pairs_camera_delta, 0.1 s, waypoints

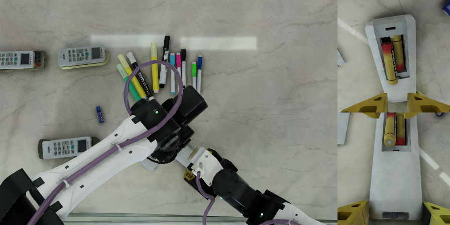R 68 129 824, -56 -33 76, 64 -76 14, 44. L 13 80 785, 18 28 94, 72 -69 7, 16. Camera 847, -1 -20 -98

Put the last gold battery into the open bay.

R: position x=-1 y=+0 z=-1 rotation rx=+0.0 ry=+0.3 rz=+0.3 grip=-10 | L: position x=+6 y=-7 z=-15 rotation rx=+6.5 ry=+8.6 rz=+14.1 grip=+1
